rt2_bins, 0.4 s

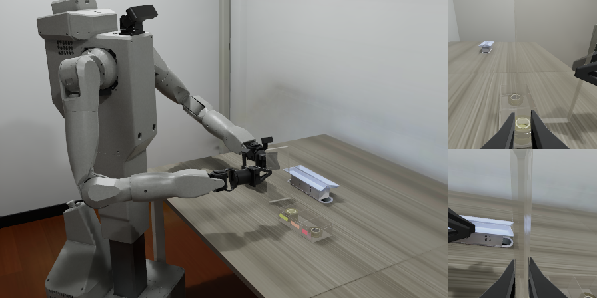R 643 30 197, 70 71 -2, 70 -69 17, 11. L 645 152 176, 68 -73 3, -73 -68 2, 15. Camera 1060 -1587 901, -33 88 -34, 94 35 0

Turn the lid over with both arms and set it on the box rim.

0 147 119 120 84 90 142 255 131 125 124 148 147 131 209
